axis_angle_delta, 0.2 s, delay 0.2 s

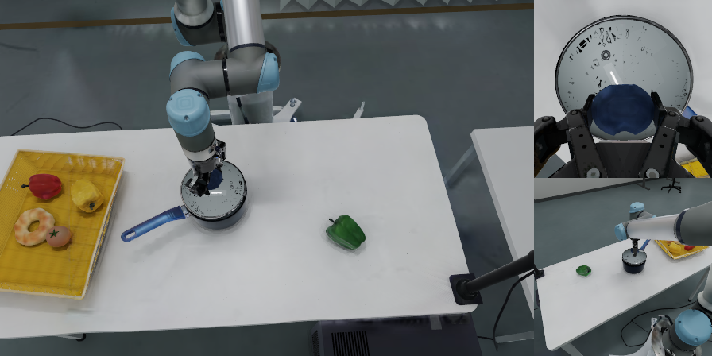R 521 201 144, 0 0 -100, 100 1 0, 63. Camera 833 543 1022, -39 -22 -89, -46 89 -2

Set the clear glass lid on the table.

position: 1.3 2.5 0.3; rotation: 0.58 -0.81 -0.02 0.1; gripper: 2.3
